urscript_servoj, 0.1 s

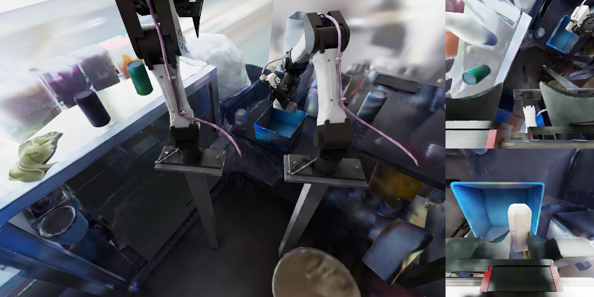R joints 11 138 87 -23 -9 -52, 455 -125 174, 24 21 -95, 88 -45 12, 34. L joints 11 86 110 -88 4 10, 271 251 578, 45 0 -89, -1 -100 -1, 87. Camera -423 -3 818, 65 16 -74, 16 -98 -7
servoj([0.1880, 2.4012, 1.5144, -0.4054, -0.1591, -0.9085]) # right
rq_move(156) # right
servoj([0.1850, 1.4998, 1.9273, -1.5439, 0.0754, 0.1722]) # left
rq_move(0) # left

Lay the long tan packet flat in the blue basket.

servoj([0.1897, 2.4968, 1.5080, -0.3257, -0.1352, -0.9042]) # right
rq_move(255) # right
